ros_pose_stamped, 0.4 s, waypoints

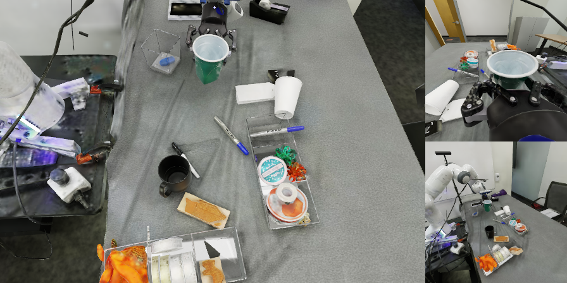R 503 79 159, -17 -92 -35, -98 18 1, 83. Camera 464 -479 752, 4 45 -89, 100 -8 1
pose: {position: {x: 0.5034, y: 0.0786, z: 0.1591}, orientation: {x: 0.528, y: -0.628, z: 0.362, w: 0.442}}
gripper: {position: 0.0826}

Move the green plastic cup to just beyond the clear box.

pose: {position: {x: 0.5306, y: 0.1418, z: 0.1631}, orientation: {x: 0.608, y: -0.548, z: 0.426, w: 0.387}}
gripper: {position: 0.0831}
